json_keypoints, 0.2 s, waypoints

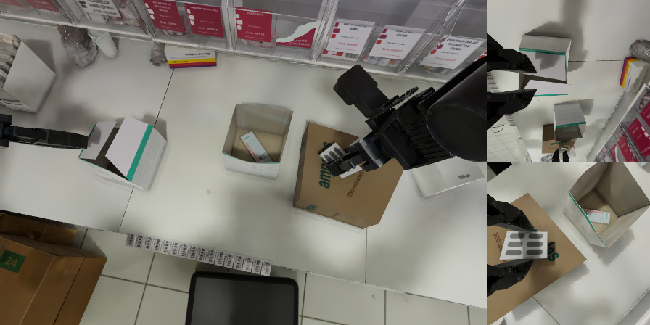R 422 -188 135, 14 14 -98, 68 -73 -1, 49. L 394 368 182, 23 -63 -74, -14 -77 62, 28. Camera 193 -1 704, 34 4 -94, 9 -100 -1
{"right": {"points": [405.5, -204.8, 253.0, 398.4, -162.7, 135.8, 445.2, -212.7, 135.0]}, "left": {"points": [366.7, 444.1, 270.6, 391.0, 349.6, 196.7, 397.9, 387.0, 166.9]}}

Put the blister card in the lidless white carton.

{"right": {"points": [407.9, -203.9, 279.7, 406.2, -165.5, 162.4, 446.0, -208.3, 162.3]}, "left": {"points": [366.6, 443.9, 270.7, 391.1, 349.3, 197.0, 397.9, 386.6, 167.1]}}
